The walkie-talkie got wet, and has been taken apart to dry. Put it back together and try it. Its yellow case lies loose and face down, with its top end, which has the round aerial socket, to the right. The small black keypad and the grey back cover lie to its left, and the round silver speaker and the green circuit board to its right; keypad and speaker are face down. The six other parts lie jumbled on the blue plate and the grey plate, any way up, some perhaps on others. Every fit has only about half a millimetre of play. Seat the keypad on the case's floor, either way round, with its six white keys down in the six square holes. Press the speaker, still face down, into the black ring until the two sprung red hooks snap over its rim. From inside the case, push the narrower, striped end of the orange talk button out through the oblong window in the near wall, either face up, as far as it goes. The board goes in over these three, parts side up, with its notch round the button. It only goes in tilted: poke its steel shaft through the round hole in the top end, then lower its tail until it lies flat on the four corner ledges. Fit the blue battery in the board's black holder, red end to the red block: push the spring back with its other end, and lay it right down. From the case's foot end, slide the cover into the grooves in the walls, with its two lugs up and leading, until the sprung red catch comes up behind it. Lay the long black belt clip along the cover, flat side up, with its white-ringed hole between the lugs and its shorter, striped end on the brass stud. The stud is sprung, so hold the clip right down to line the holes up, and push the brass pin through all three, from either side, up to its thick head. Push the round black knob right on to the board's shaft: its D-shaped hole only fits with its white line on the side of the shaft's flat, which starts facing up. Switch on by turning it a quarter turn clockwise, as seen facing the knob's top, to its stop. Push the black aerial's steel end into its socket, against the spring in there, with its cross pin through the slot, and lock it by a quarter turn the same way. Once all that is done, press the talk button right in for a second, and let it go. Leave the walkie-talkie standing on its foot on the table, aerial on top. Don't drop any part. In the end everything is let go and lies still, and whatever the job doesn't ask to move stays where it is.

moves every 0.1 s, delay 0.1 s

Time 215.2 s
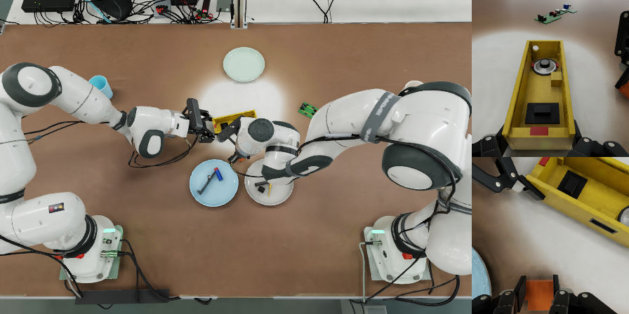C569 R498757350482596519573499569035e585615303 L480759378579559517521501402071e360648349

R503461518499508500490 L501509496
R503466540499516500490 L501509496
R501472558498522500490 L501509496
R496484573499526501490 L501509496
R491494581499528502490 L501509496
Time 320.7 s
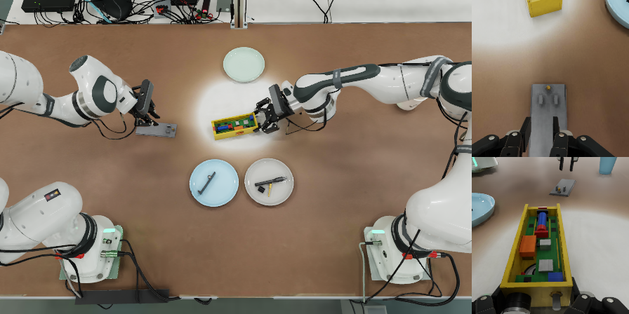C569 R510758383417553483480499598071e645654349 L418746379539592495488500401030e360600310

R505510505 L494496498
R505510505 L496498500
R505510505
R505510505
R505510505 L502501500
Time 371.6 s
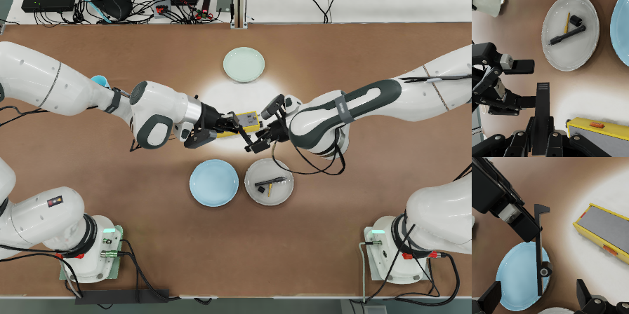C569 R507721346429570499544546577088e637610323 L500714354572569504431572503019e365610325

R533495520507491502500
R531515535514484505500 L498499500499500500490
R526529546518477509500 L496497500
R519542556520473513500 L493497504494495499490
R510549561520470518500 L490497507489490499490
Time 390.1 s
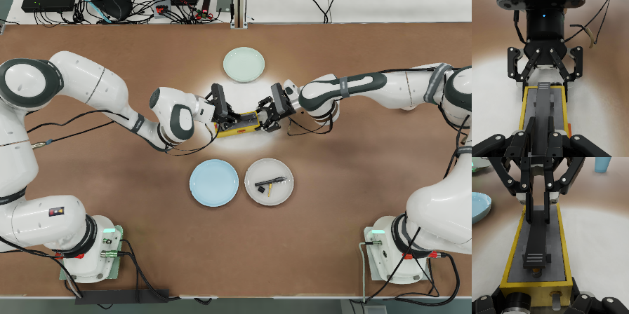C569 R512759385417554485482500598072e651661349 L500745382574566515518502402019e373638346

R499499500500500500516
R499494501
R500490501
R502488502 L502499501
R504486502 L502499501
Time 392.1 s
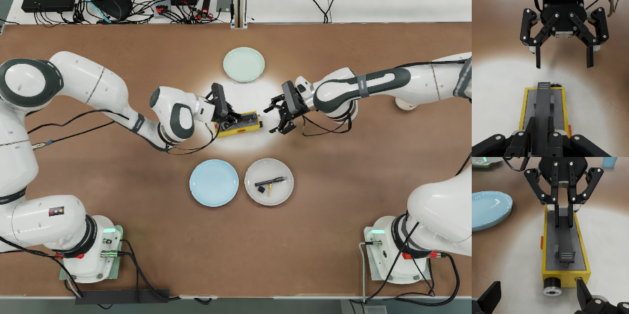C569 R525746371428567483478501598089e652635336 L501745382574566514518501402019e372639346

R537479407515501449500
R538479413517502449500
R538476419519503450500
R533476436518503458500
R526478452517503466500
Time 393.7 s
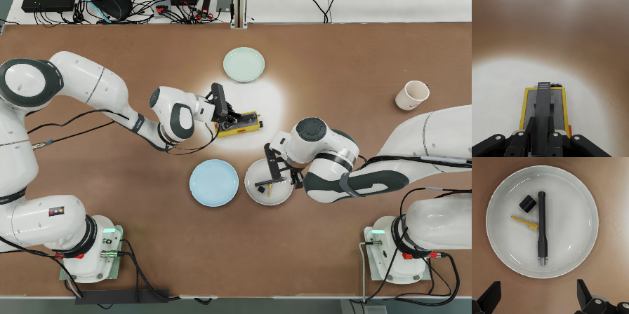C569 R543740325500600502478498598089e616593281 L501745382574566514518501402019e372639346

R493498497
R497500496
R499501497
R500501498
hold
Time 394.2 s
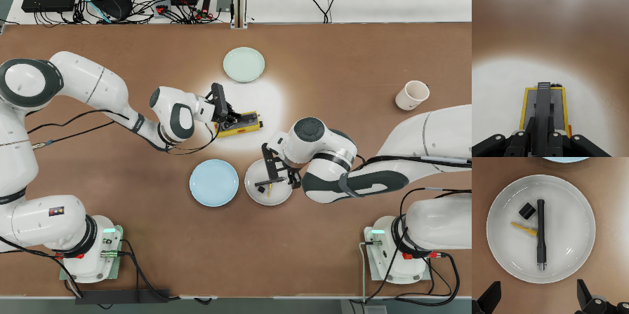C569 R541740324499600501478499597089e616593281 L501745382574566514518501402019e372639346

hold
hold
hold
hold
R496504500501500493460
R492509499503500487460
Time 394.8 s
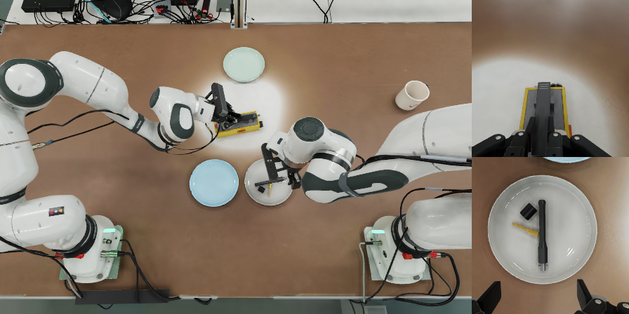C569 R541740324502600502477498597089e614595286 L501745382574566514518501402019e372639346

R480517496504501477460
R469525491503502470463
R466532489501503469478
R467538490500503471489
R478535494498502480500
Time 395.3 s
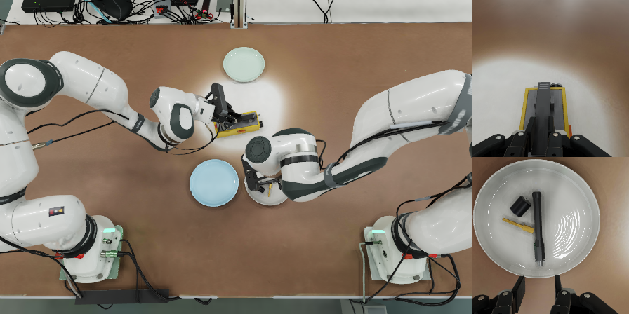C569 R536745322537592512478496597037e605605305 L501745382574566514518501402019e372639346

R487527499498501489500
R496518503498500496500
R502510506
R505505505
R505506503
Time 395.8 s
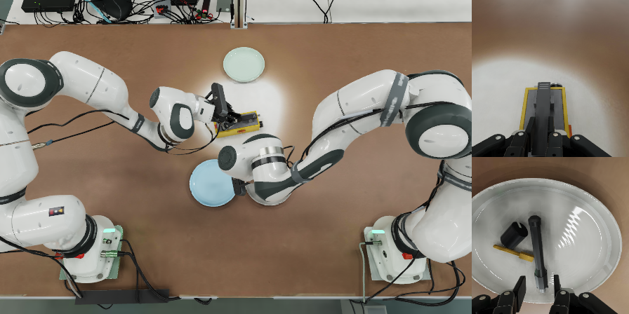C569 R534755323547588509480501598037e593618316 L501745382574566514518501402019e372639346

R504507500
R505509498
R505510496
R504509494
R503508494
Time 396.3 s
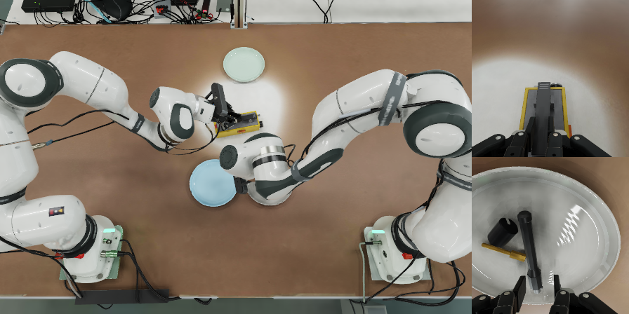C569 R535757324548587509480500598037e593619317 L501745382574566514518501402019e372639346

R503506494
R502505495
R502505495
R502504495
R502504494
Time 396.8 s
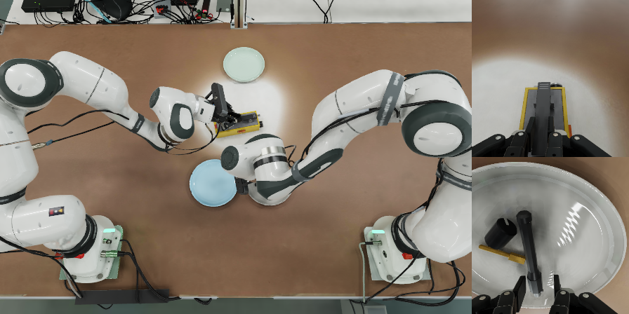C569 R536758324548587509480500598037e593620317 L501745382574566514518501402019e372639346

R501503494
R501503494
R501503495
R501503495
R502501496
R502499498
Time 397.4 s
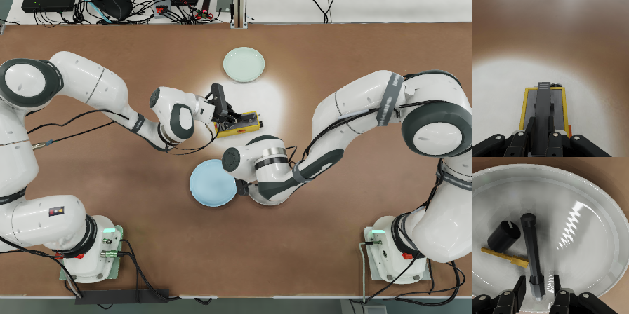C569 R536760323547588509479501598037e593620317 L501745382574566514518501402019e372639346

R502497500
R501496502
R501495503
R501495503
R502496502
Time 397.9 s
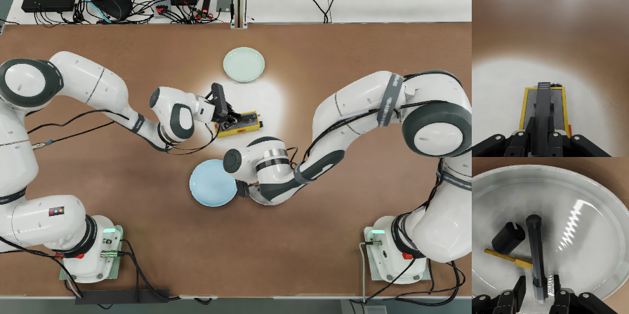C569 R536759323546588510479500598037e593619317 L501745382574566514518501402019e372639346

R502498500
hold
hold
hold
hold
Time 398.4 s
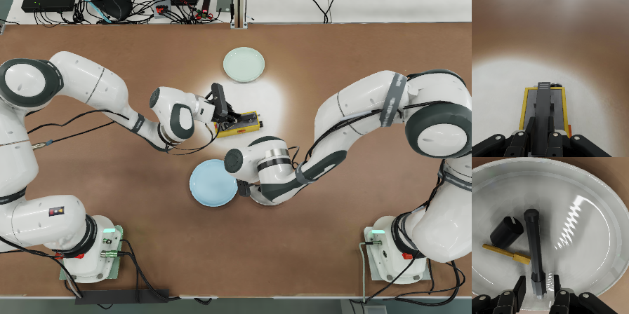C569 R537759323546588510478500598037e594618317 L501745382574566514518501402019e372639346

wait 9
R499501499500501500463
R499501499500501500463
R499501499500501500463
R499501499500501500478
R499501499500501500484
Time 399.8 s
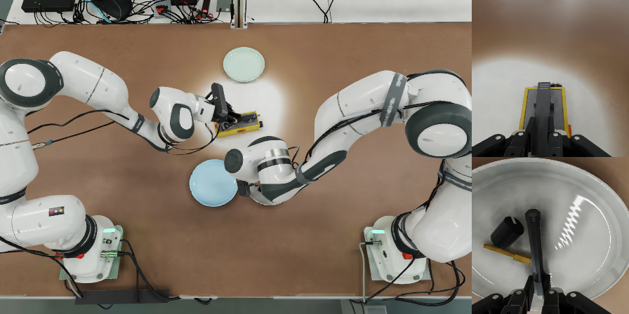C569 R537759323546588510478500598016e594618317 L501745382574566514518501402019e372639346

R499501499500501500484
R499501499500501500484
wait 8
R498497499
R498493499
R496483499
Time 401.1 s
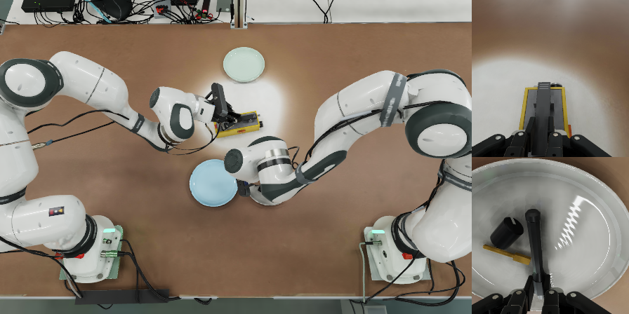C569 R536759323546588510479499598016e594618316 L501745382574566514518501402019e372639346

R496473499
R505466505
R514460511
R534465523
R550471531501497498490
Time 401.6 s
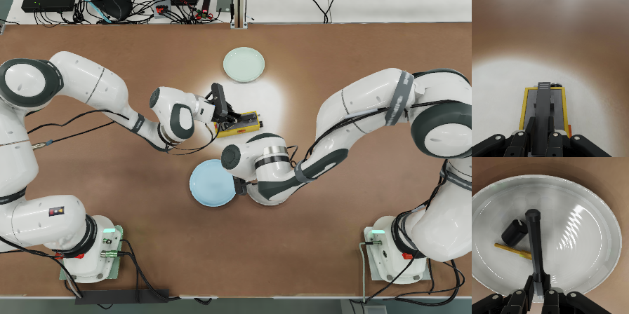C569 R534752323545589508482500598016e597615315 L501745382574566514518501402019e372639346

R571482539501497498490
R583491542500497498490
R586498542500497499490
R585501542501496499490
R572503536502495499490
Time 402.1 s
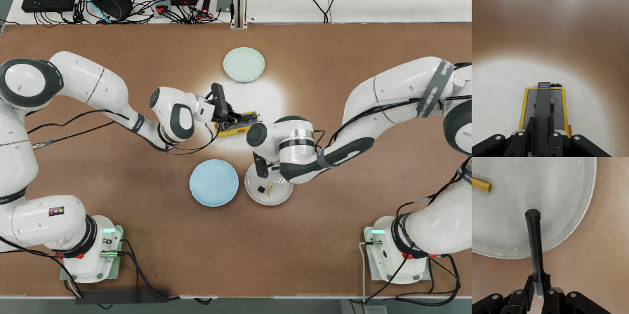C569 R558751338546589505483503599016e608608313 L501745382574566514518501402019e372639346

R559503531503494499490
R540502521504494499490
R526501514504494499490
R515502511504494499490
R509503511504494499490
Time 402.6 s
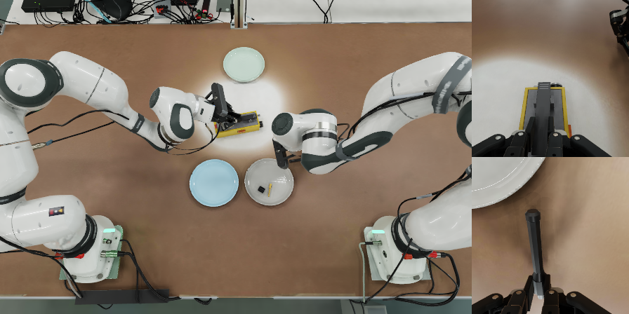C569 R571755344545589505484503599016e614606313 L501745382574566514518501402019e372639346

R508505510503494499490
R507507508503495499490
R507508505503496499490
R506508504503496499490
R506507504503496499490
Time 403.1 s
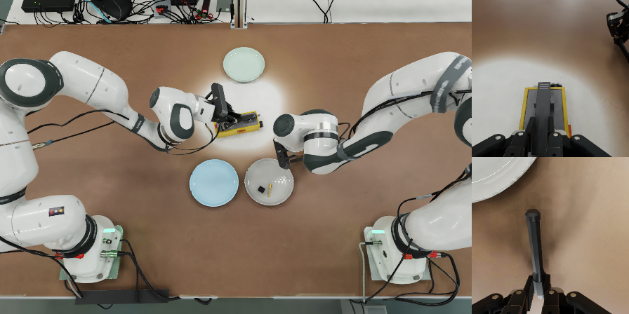C569 R572757345545589506482502598016e614606314 L501745382574566514518501402019e372639346

R506506504503497499490
R506504505503497499490
R506503505503497499490
R506501506503497499490
R505501506503497499490
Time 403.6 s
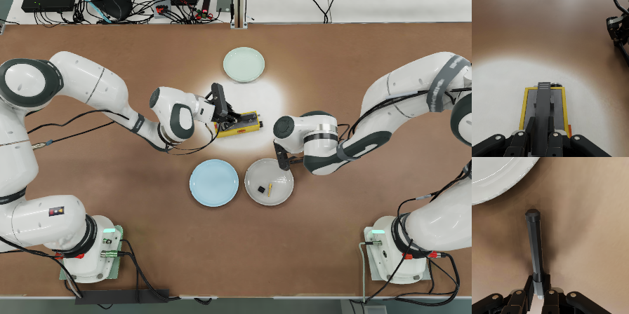C569 R572759344545589506481503598016e613607315 L500745382574566514518501402019e372639346

R505500506504497499490
R505500506504497499490
R504500504503497499490
R504499502
R504499502
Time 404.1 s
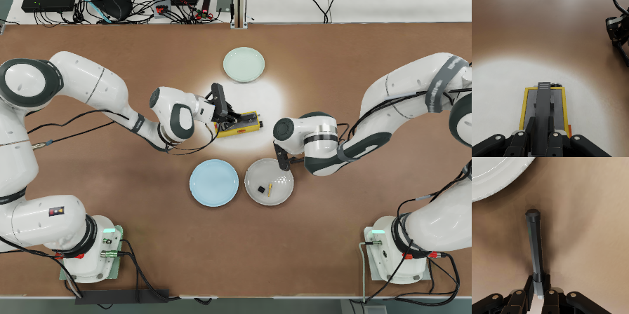C569 R573759345546588509479501598016e613607315 L500745382574566514518501402019e372639346

R504499502
R504499502
R502499501501500500515
R500499500500500500515
R500499499500500500515
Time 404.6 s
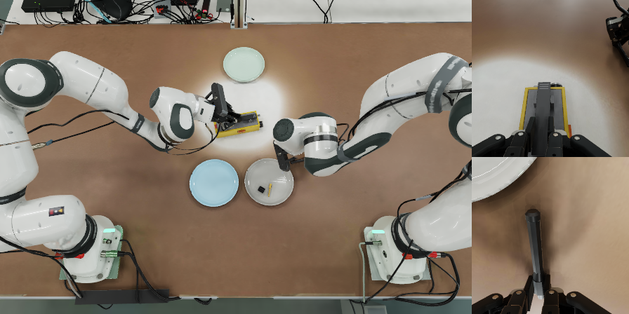C569 R573759345546588509479501598022e612607315 L500745382574566514518501402019e372639346

R499498499500500500509
R499494499
R498489499
R492481497498497501500
R486472495495494503500
R474465489489486506500
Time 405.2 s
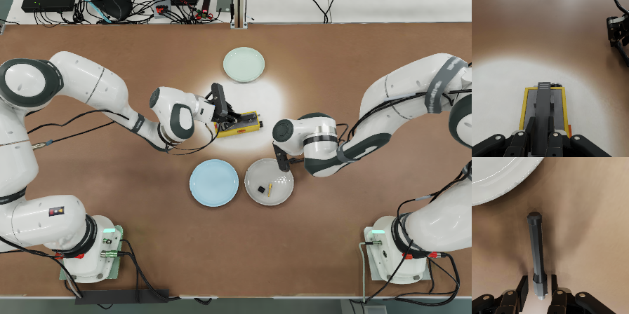C569 R571759345545589509477501597031e613606313 L501745382574566514518501402019e372639346

R466460486484478510500
R458462483479469514500
R455466481476463517500
R454472478476459519500
R454476476477457521500
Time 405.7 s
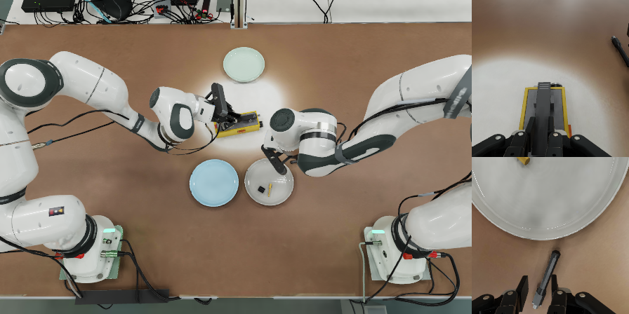C569 R552748338526597500440516579031e616602308 L501745382574566514518501402019e372639346

R454480475480457523500
R454482474482457524500
R460487476485462522500
R463491477486467520500
R472497481488477515500
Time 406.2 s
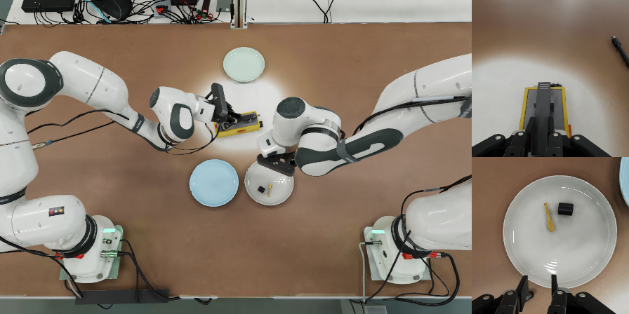C569 R535742331503599489406507534031e621601308 L500745382574566514518501402019e372639346

R479501484490485511500
R486500489492492507500
R491498494494495505500
R494496499496497504500
R495494501497497503500
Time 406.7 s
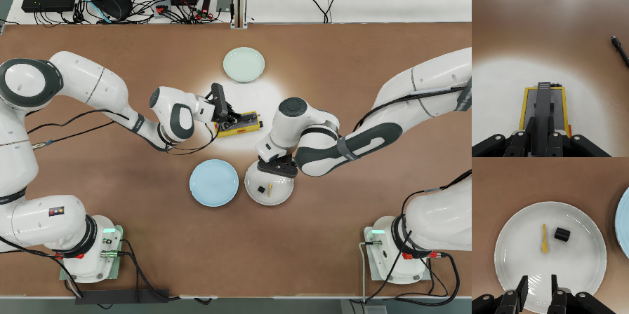C569 R531744326498598482403502523031e623604313 L500745382574566514518501402019e372639346

R496494502498498503500
R496494501498498502500
R496494500498499502500
R497496499497499501500
R498497498
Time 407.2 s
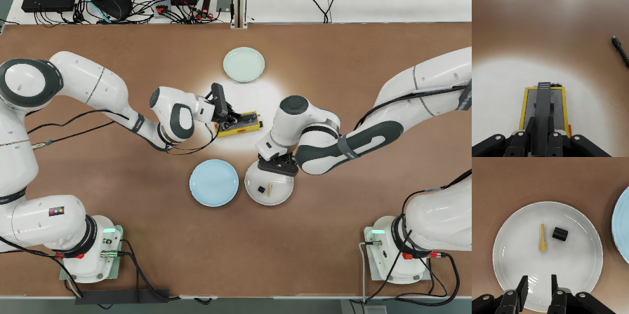C569 R530742327496598482402500521031e623604314 L500745382574566514518501402019e372639346

R499499498
R501500498
R501500498
hold
hold
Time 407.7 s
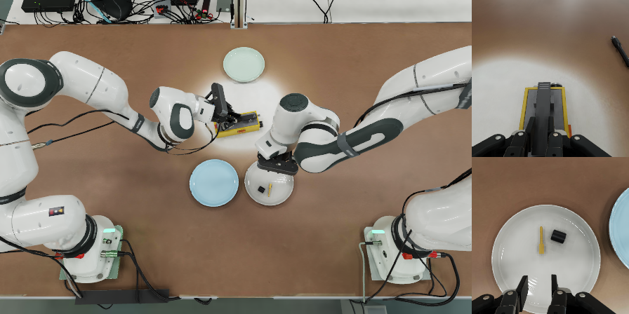C569 R530742327496598480402500521031e624605315 L500745382574566514518501402019e372639346

hold
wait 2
R499504494506500499500
R498509487512500498500
R496516478520501496500
R497523474529501494500
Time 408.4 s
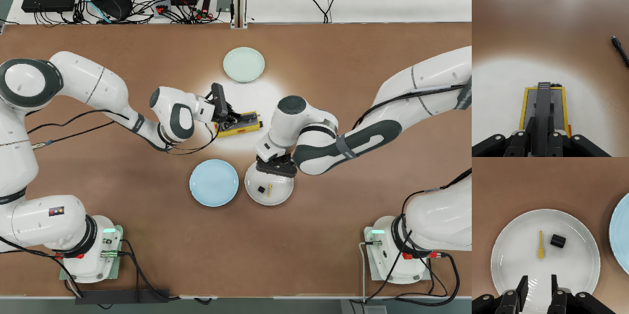C569 R528744323497598482402501520031e620604313 L500745382574566514518501402019e372639346

R501521482526501495500
R503513492520501498500
R503507507514501501500
R504508517510501502500
R505513517508501502500
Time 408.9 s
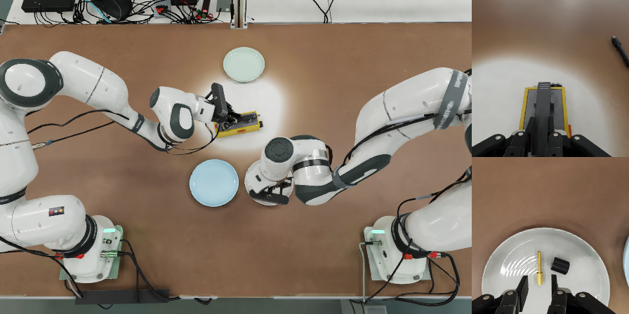C569 R527751316503600501402503520031e610604308 L500745382574566514518501402019e372639346

R504517512506501503500
R501518504504501503500
R499518499503501503500
R498516498502500502500
R498514498502500503500
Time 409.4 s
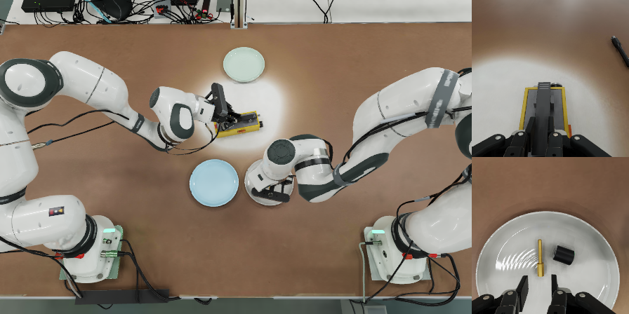C569 R529756319504600504402503521031e608605309 L500745382574566514518501402019e372639346

R497511500502500503500
R496509501502501503500
R496508501502501503500
R495507501503501503500
R495506501503501503500
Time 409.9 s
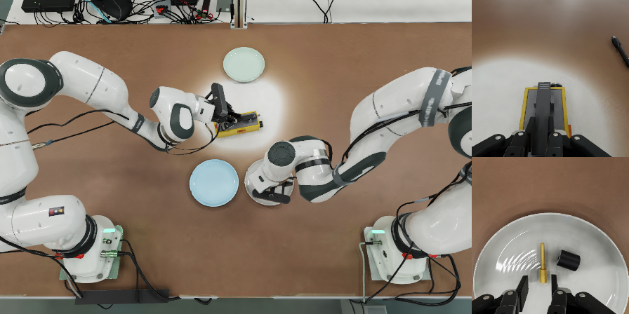C569 R530759318504600503402503521031e607607311 L500745382574566514518501402019e372639346

R495506501503500503500
R495505501503500503500
R495504501502500503500
R494504501502501503500
R494503501502501503500
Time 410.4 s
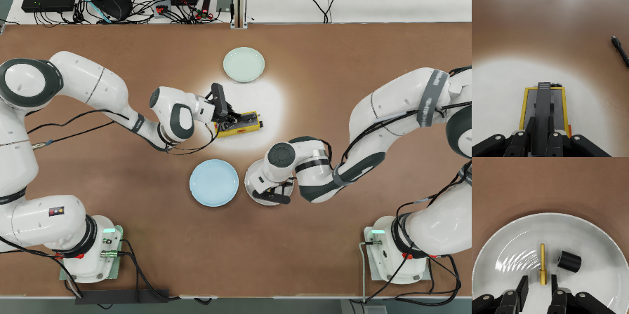C569 R529759318504600504402503521031e606607311 L500745382574566514518501402019e372639346

R495503501502501503500
R496503501502500502500
R498502500
hold
hold
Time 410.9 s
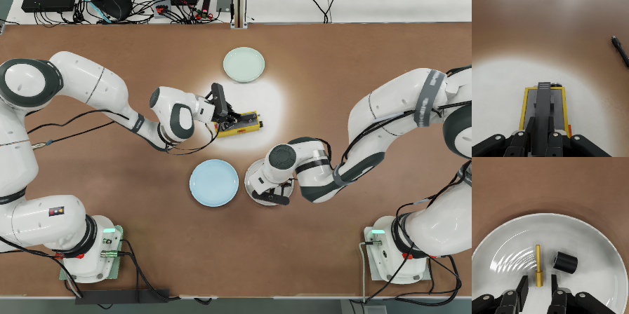C569 R528760318502600505402500521031e606608312 L500745382574566514518501402019e372639346

hold
hold
R500499501500500500469
R500500501500500500469
R501500501500500500469
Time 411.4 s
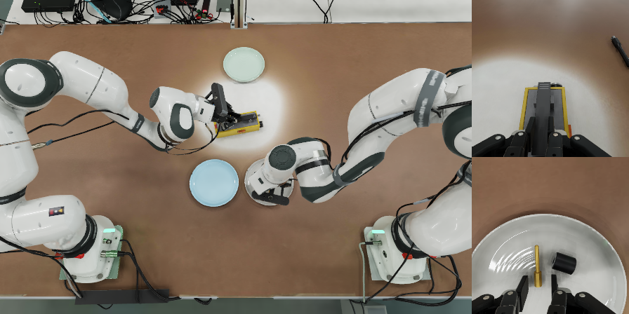C569 R528760318501600505402500521016e606608312 L500745382574566514518501402019e372639346

R501500500500500500484
R501500500500500500492
R501500500500500500492
R501500500500500500492
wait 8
R501495500
R501491500
R500479500
R500467501
R499453512500498501492
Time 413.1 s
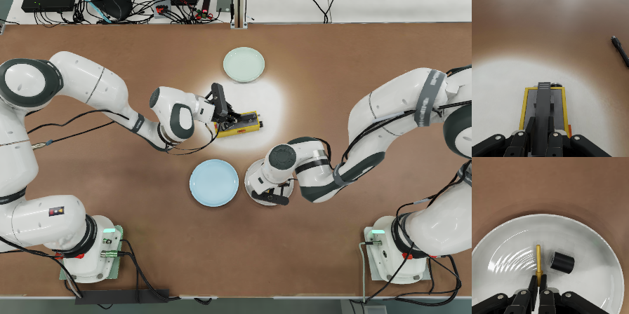C569 R526756318499600504402498522008e609606310 L500745382574566514518501402019e372639346

R501443523501496500492
R500443544501493501492
R498446559501491501492
R492457573500490503492
R484467581497488504492
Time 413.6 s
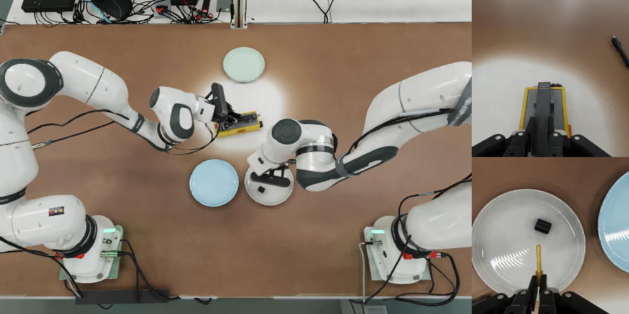C569 R523738339494600507401493513008e616603308 L500745382574566514518501402019e372639346

R478481584495487505492
R472492585492487507492
R467502585491486508492
R465508586491485509492
R464514587492485509492
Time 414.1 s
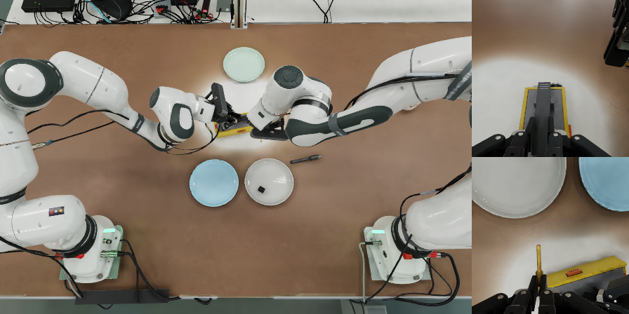C569 R517733370486599505401486500008e619610320 L500745382574566514518501402019e372639346

R463518589493485509492
R465526578494486507492
R467532567495487507492
R472535543496490505492
R477533525497492504492
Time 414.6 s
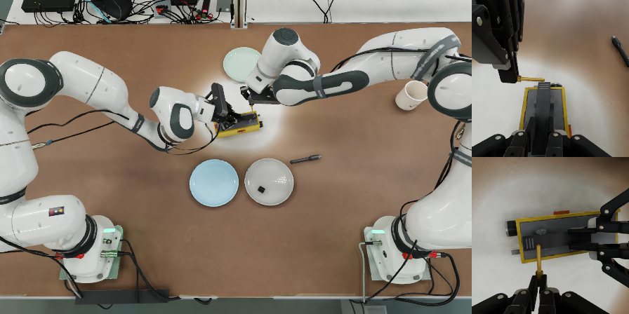C569 R509742400476597498404476487008e618630338 L500745382574566514518501402019e372639346

R484524509498494502492
R489514500499495500492
R492503498499496500492
R493497498500496500492
R494495500500497500492
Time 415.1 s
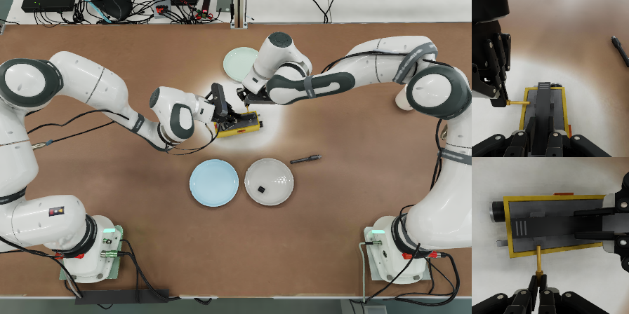C569 R506750401475597496405474485008e616640343 L500745382574566514518501402019e372639346

R495495500500497500492
R496496500500497500492
R496496499500497500492
R497497499500497500492
R498498498
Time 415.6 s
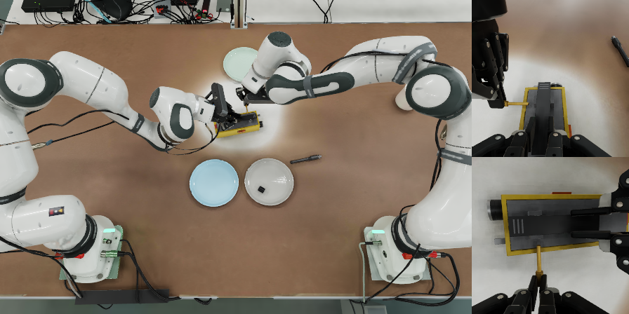C569 R505749402474597497405474483008e615640343 L500745382574566514518501402019e372639346

R499499498
hold
hold
hold
hold
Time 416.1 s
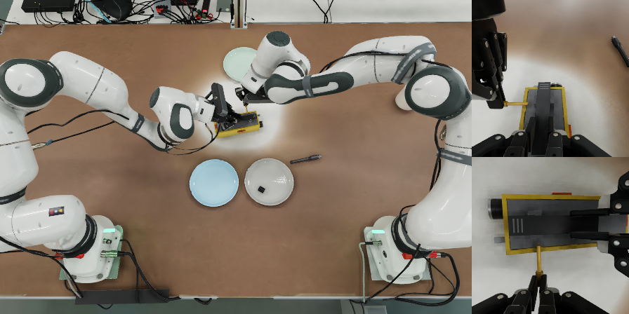C569 R505749402475597496405475482008e615640343 L500745382574566514518501402019e372639346

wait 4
L500501500
L500502500
L500502500
L500503500
L500503500
L500504500
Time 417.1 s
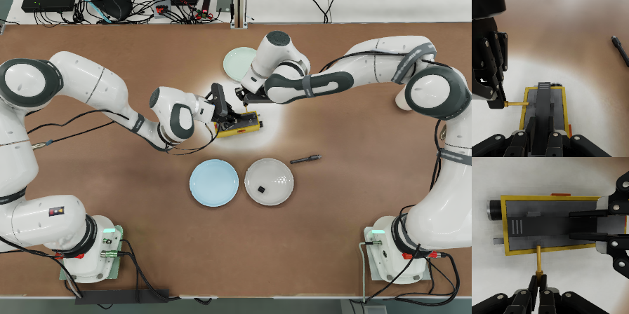C569 R505749401475597496405474482008e615640343 L500745382574566514518501402019e372639346

L500504500
L500505500
L500505500
L500506499
L501506500
L501507499
L501508499
L501509499
L501510499
L501509499
L502508499
